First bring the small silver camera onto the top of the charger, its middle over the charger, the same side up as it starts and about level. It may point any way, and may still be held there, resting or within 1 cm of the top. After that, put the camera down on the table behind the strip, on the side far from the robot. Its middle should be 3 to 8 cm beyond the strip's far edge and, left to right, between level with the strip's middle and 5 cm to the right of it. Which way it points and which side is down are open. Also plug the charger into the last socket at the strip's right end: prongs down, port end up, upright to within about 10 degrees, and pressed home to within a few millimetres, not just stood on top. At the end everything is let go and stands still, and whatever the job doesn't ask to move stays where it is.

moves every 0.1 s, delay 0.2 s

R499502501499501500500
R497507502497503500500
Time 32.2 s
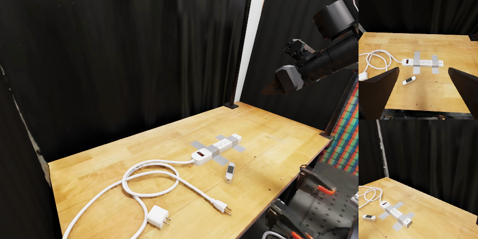C526 R569536376451566557576500565087

R494513504493505500500
R491520507490508501500
R487526507488511501500
R485531507486514500500
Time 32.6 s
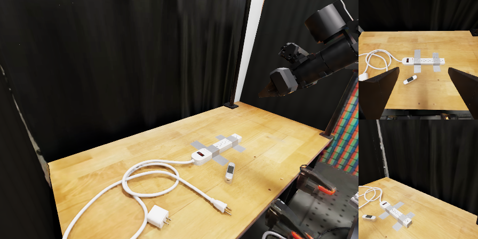C526 R567541377454571554580505560087

R484535507485516500500
R484541505485518499500
R484544504486520498500
R483546502487521497500
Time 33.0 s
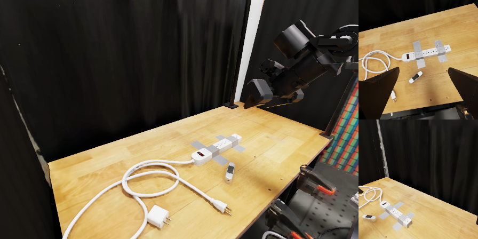C526 R560555379466581548591514540087

R484547500488521497500
R486548498490521496500
R488548496492521495500
R490546495494521495500
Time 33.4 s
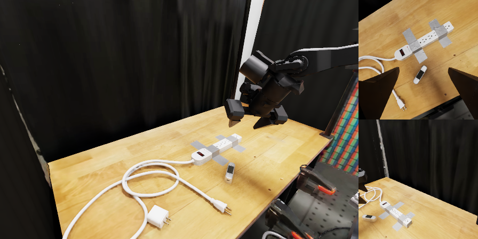C526 R554574379484590541599513510087

R492544494496520494500
R494540493497518495500
R496536493499516495500
R498531493500514496500
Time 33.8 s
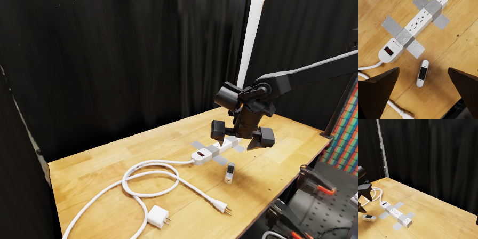C526 R551591376503592538598505482087

R498525495501511497500
R499518496501508497500
R500510498500505498500
R500504500
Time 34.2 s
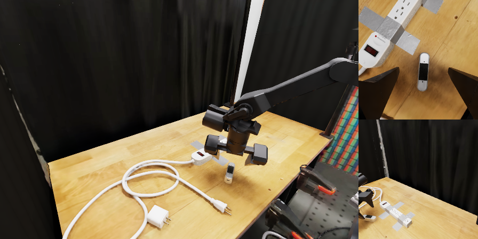C526 R550602373513592538594500467087

hold
hold
hold
hold
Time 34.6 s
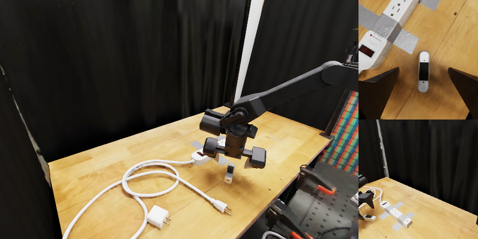C526 R550603373515592537594499465087

hold
R500505500500501500460
R501510500501502500460
R501514499500503500475
R500514499500503501500
R500513499500502501510
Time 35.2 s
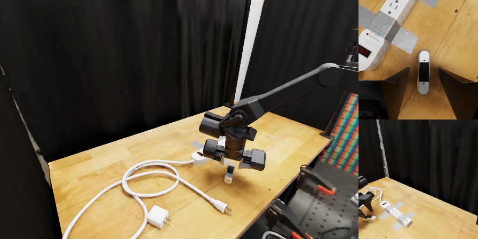C526 R551606373516591537593499463035

R500511500
R500510501
R500508501
R501507500
